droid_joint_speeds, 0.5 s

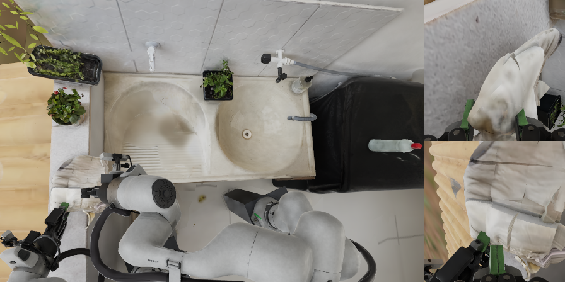R joints 90 13 -34 -111 49 161 41, 397 328 361, 24 67 -70, -24 -66 -72, 0. L joints -4 -45 46 -167 -35 149 14, 380 446 268, 68 -41 -61, 49 -37 79, 40. Camera 351 62 1170, 7 -20 -98, -37 -92 16

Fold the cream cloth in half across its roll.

[0.00, 0.00, 0.00, 0.00, 0.00, 0.00, 0.00, 0.99, -0.05, 0.04, 0.02, -0.03, -0.04, 0.09, 0.11, 0.88]
